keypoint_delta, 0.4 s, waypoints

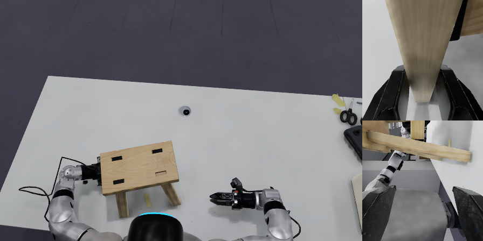R 111 934 222, -99 11 9, 11 99 2, 55. L -236 984 341, 82 51 25, 20 16 -97, 21. Camera 1043, 0 87 49, 100 0 0

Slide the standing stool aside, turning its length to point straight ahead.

R500500500499496500500504500 L442498485466501589462507543
